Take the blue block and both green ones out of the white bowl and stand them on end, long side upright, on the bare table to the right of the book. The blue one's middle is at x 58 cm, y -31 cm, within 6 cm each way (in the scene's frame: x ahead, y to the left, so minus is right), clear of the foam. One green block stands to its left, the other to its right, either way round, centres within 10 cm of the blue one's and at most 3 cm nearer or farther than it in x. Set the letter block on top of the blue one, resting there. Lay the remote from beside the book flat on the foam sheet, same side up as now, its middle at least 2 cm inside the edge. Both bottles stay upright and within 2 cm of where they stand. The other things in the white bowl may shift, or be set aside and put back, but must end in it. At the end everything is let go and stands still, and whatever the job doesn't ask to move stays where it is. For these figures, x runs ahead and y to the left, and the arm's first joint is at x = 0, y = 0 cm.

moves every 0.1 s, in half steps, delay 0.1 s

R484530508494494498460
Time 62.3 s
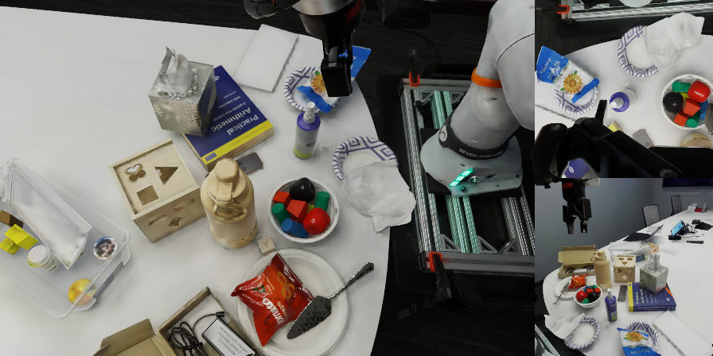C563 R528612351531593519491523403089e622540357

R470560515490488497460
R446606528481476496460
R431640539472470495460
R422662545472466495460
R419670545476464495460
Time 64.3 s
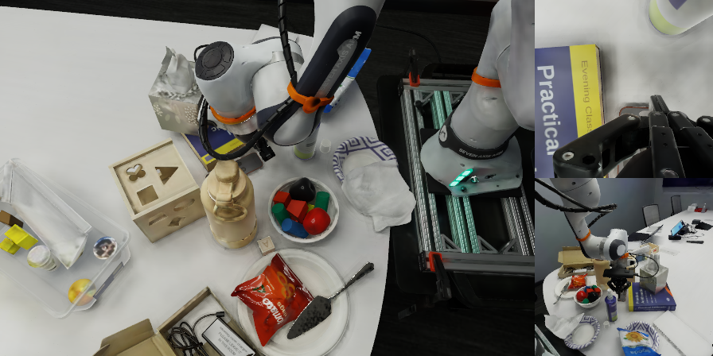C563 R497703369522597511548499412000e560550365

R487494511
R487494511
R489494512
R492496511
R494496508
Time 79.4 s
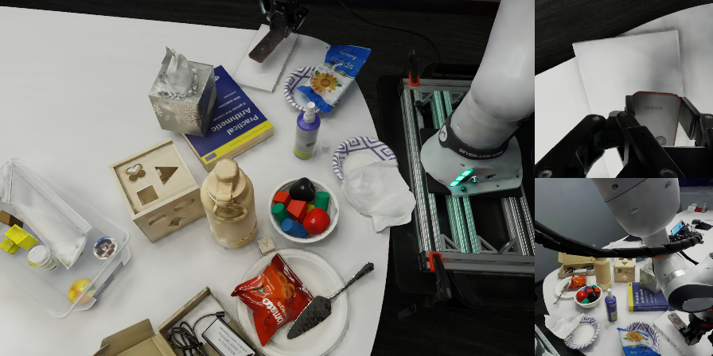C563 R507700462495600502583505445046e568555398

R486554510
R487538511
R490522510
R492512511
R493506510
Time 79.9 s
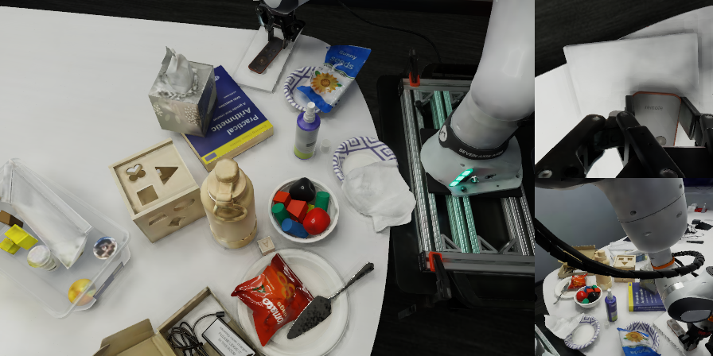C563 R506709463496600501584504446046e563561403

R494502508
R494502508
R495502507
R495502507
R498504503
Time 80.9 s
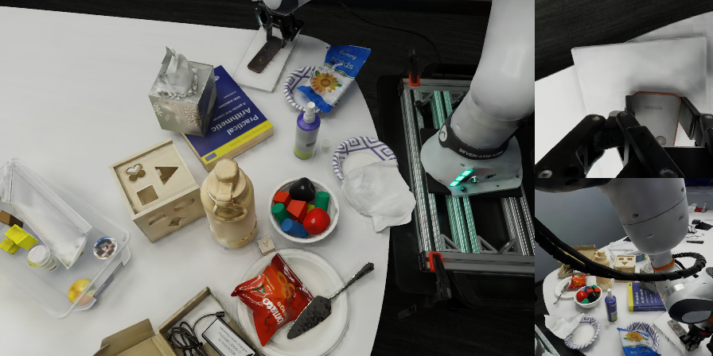C563 R505710464495600503585506447046e563562403

hold
hold
R501500498500500500516
R501500498500500500516
R501500498500500500516
R501500498500500500510
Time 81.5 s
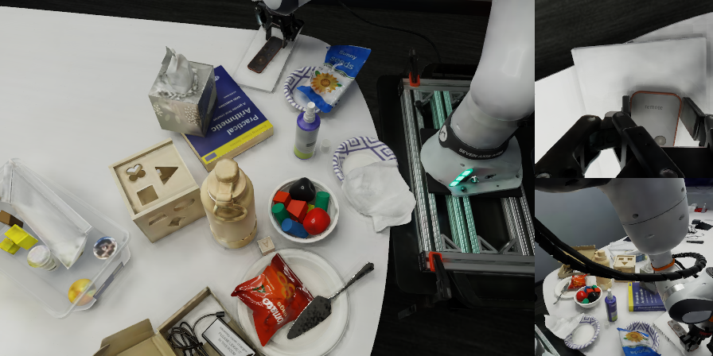C563 R505710464495600503585506447060e563561403

R501468496
R502438494
R496414458500504500500
R494398419498506499500
R489402367497510498500
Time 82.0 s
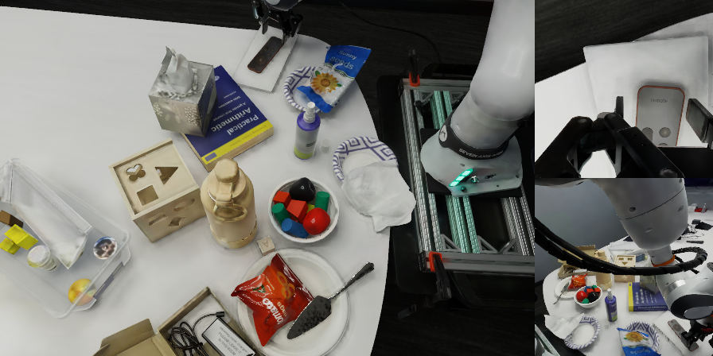C563 R503705464494600504584508446062e564559401

R490414328497510498500
R490424307497512498500
R495430303497512498500
R503434306497514498500
R508434312497514498500
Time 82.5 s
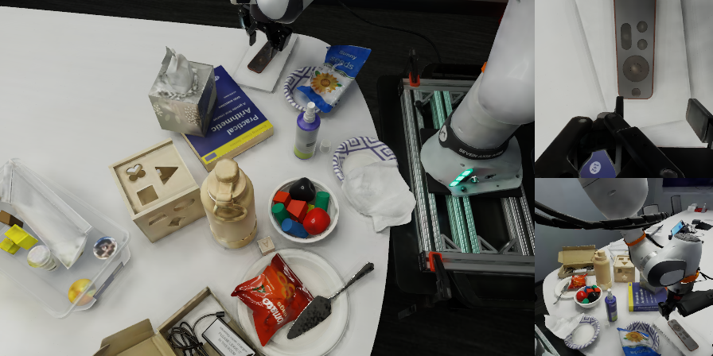C563 R494691433493600503579508440062e571548385

R514438314497516498500
R519440317497518498500
R529444317498520496500
R538450319498520496500
R556458321498520496500
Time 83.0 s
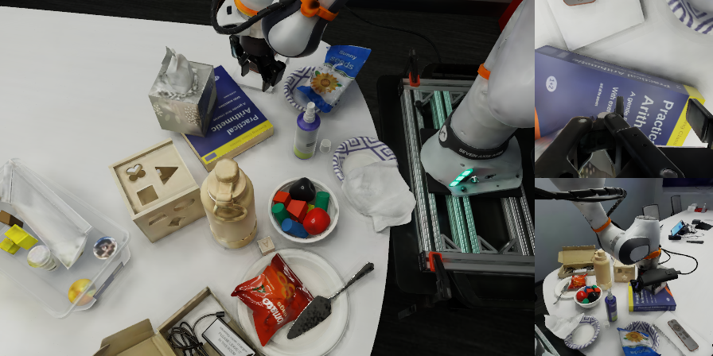C563 R491684403493600502573506432062e579542372

R568466325498522496500
R581476337497520493500
R589482347497520493500
R596490357496518495500
R602494364496518495500
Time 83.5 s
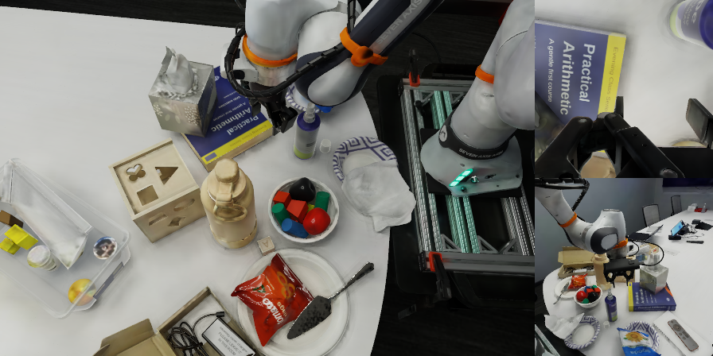C563 R500681369496600502565504424062e591539361

R605500369495518494500
R606504372496518495500
R591522396496514495500
R577538420498512496500
R552544454497508498500
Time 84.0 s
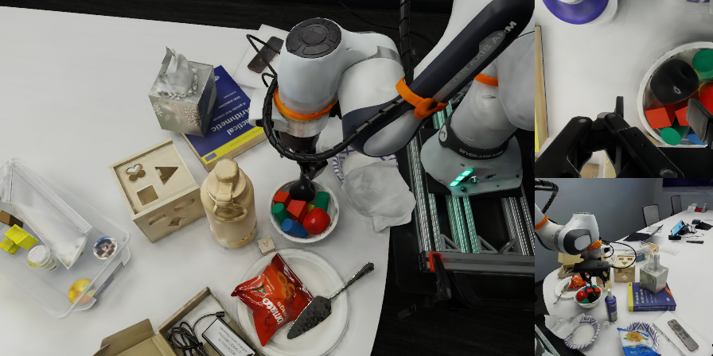C563 R514684347499600501559501419062e598538356

R533548474496506499500
R519536487496506499500
R513524492496504499500
R510514493
R508506496
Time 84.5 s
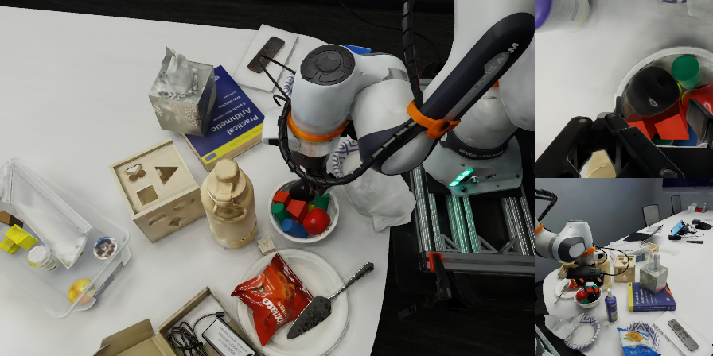C563 R518690343500600501557501418062e595538355

R508502496
R508502496
R508502496
R508502496
R507500497
hold
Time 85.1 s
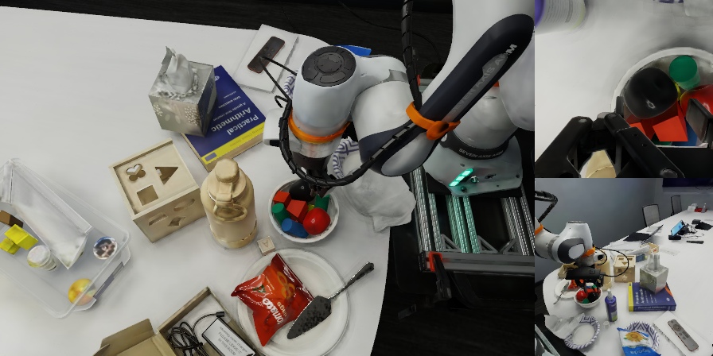C563 R519690343500600500556500417062e594539355

hold
hold
R498498503
R499498504
R500498503
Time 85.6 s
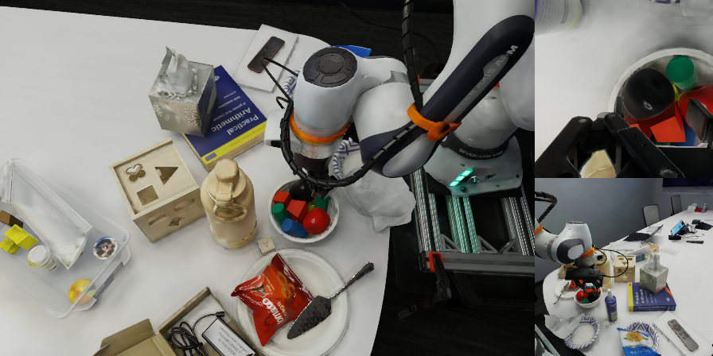C563 R519691342500600500556500417062e594539355

R500498503
hold
hold
R498504499500512500500
R498510499500524500500
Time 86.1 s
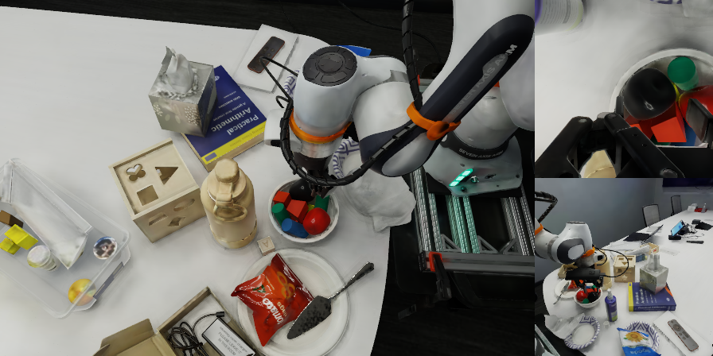C563 R519691343500600500556500417062e594538355

R498510499500524500500
R501510498500518500500
R500510497501510498500
R500508497501508498500
R498508496501506498500
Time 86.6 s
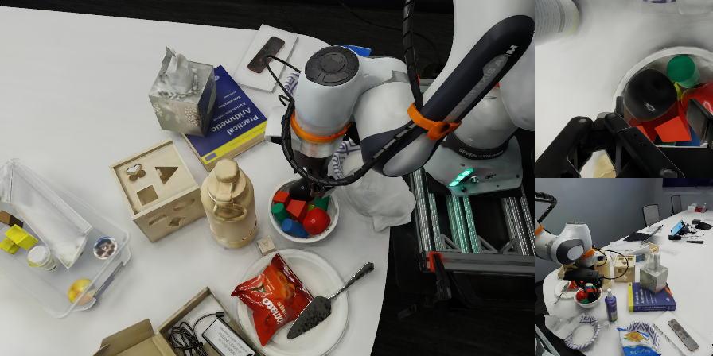C563 R519691343499600500549500413062e594539355

R498508496
R497524498
R497538500
R496548502
R499552502
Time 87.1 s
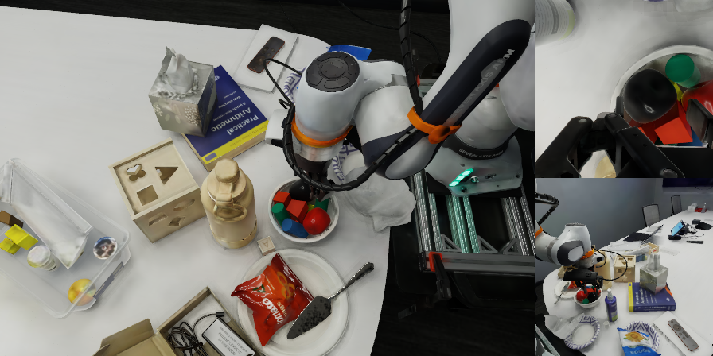C563 R519693342499600500547501412062e592539356

R497544500
R496536499
R494522498
R493512500
R490506500
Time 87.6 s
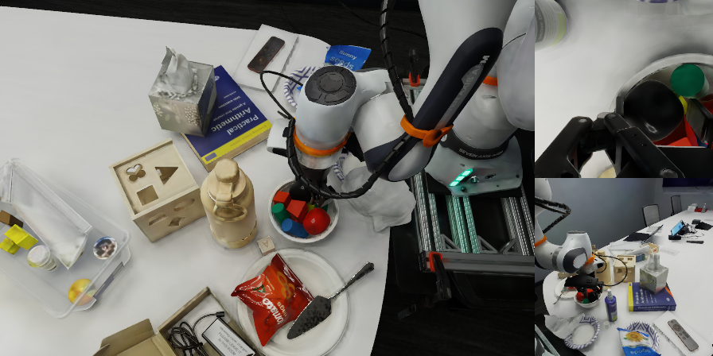C563 R520700342500600500547500412062e583541358

R489502502
R489502502
R489502502
R492502501
R494502501
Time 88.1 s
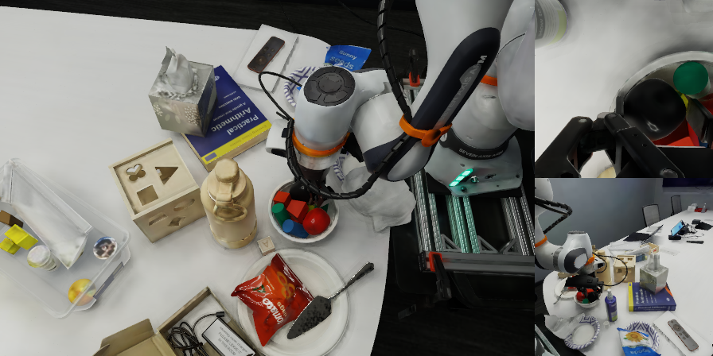C563 R519700342499600500547500412062e582541358

hold
hold
hold
hold
hold
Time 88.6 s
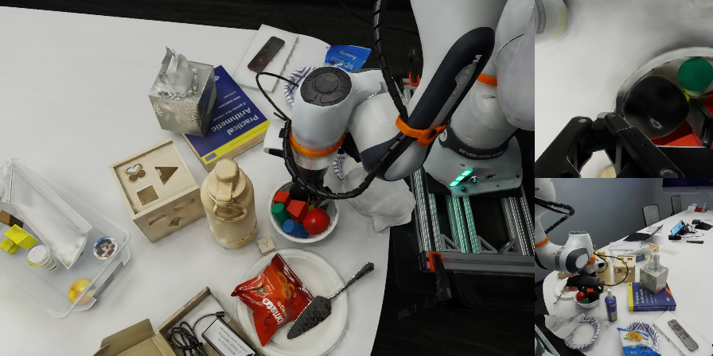C563 R519700342500600500547500412062e581541358

hold
hold
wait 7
R502500501500500500460
R502500501500500500460
R503500500500500500460
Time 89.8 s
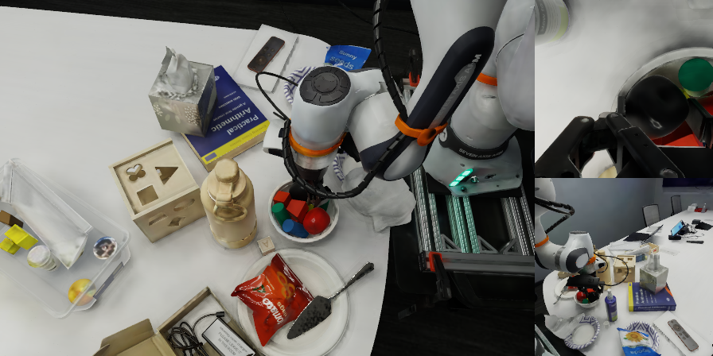C563 R519700343500600500547500412056e581541358

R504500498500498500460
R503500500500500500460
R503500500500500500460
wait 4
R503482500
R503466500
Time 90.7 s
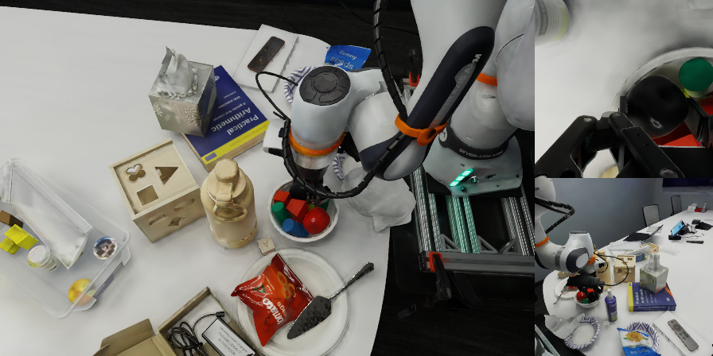C563 R519700343500600500547500412056e582541358

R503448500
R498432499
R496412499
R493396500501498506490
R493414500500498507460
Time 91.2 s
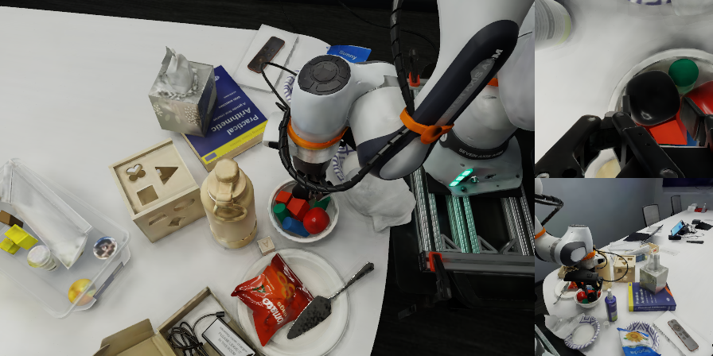C563 R520691342503600501546499411045e592539356

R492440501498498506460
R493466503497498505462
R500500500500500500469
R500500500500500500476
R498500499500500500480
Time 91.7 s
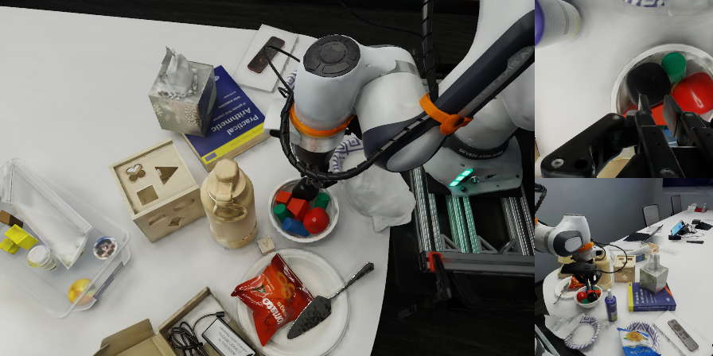C563 R520684342501600501547501412011e603538354

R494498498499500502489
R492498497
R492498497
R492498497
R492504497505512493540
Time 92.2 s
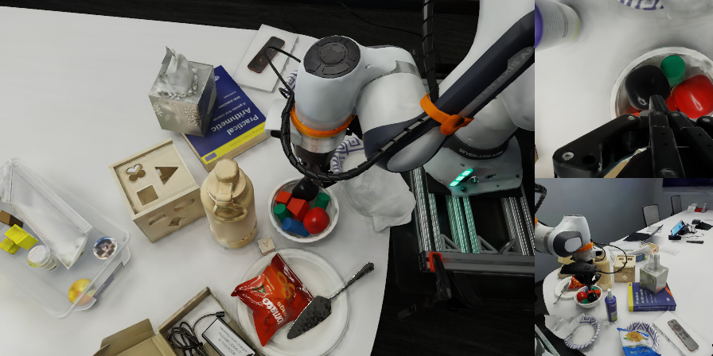C563 R520685343502600502547501412000e602538354

R491510496509524484540
R488518496517538473540
R481524496520546465540
R475528494517546466539
R471532492513542468530
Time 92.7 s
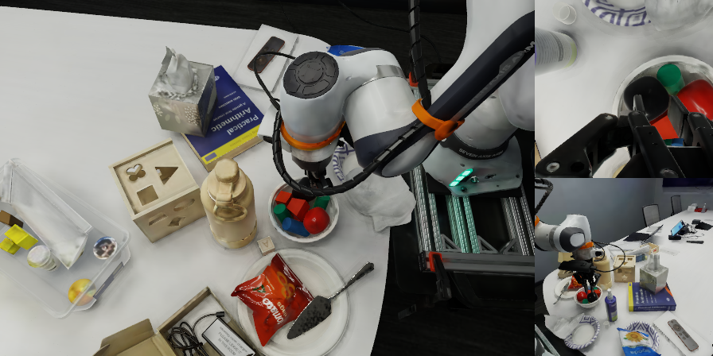C563 R522686343514599509532505405034e597539354

R473528493509534474521
R476524493507526480512
R479516495504516488500
R482510497502510494500
R486506500502504497500
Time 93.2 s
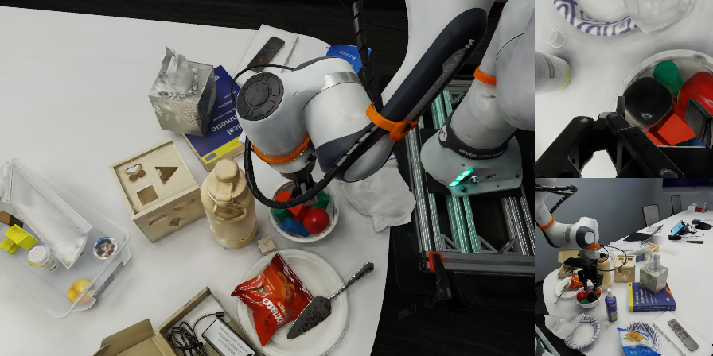C563 R520689341529595511515506401060e582541358

R486502502
R486502502
R487502501
R493504500
R497504500
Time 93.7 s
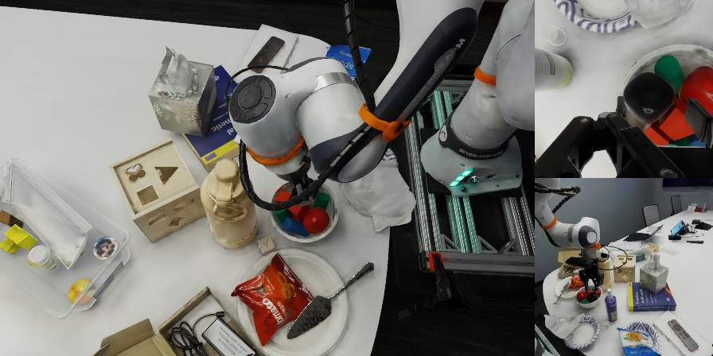C563 R519689342529595511515507401060e580541358

hold
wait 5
R511500505
R520504509
R517506507
R513506506
